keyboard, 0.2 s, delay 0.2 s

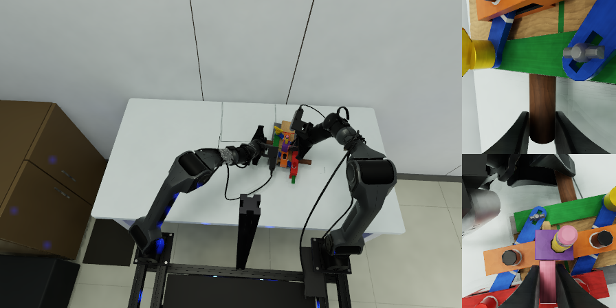R 236 902 545, -42 89 16, 38 1 92, 13. L 128 971 610, 36 67 65, -13 73 -67, 21. Camera 1016, -1 87 49, 100 1 0

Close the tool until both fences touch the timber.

R> z13 L> x21
